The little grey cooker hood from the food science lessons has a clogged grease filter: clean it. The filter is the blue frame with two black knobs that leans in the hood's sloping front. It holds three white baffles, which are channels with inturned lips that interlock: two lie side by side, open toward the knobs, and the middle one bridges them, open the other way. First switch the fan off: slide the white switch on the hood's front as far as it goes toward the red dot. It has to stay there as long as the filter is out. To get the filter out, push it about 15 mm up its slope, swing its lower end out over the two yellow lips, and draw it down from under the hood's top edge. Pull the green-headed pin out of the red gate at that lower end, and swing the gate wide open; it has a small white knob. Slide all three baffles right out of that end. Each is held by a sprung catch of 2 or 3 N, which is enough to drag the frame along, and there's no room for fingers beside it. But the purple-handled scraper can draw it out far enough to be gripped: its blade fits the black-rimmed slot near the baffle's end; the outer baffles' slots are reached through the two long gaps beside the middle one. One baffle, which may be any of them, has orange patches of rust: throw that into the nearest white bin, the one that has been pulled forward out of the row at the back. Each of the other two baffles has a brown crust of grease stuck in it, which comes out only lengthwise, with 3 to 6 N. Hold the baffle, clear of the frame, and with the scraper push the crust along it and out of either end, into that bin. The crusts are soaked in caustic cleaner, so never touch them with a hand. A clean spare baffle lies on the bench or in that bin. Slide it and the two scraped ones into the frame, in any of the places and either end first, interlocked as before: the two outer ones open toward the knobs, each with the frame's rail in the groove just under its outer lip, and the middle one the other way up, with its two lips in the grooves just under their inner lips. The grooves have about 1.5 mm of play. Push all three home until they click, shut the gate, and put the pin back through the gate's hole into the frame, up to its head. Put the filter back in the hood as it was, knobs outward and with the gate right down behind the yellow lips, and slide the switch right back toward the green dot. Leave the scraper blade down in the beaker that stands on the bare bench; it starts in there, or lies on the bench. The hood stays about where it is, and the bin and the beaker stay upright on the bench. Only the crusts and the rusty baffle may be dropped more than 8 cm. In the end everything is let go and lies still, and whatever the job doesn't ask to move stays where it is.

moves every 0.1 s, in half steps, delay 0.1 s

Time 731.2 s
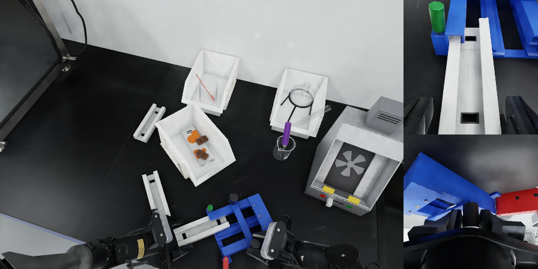C557 R532684282435570530458500409022 L487694290579554529535499406057

L470508485
L472508484
L470510485
L473510484
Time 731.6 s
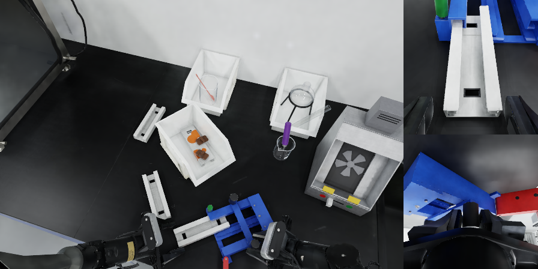C557 R532684282435570530458500409022 L483694289580553529534500406057

L476508485
L479508486499502498500
L479508486
L480510485
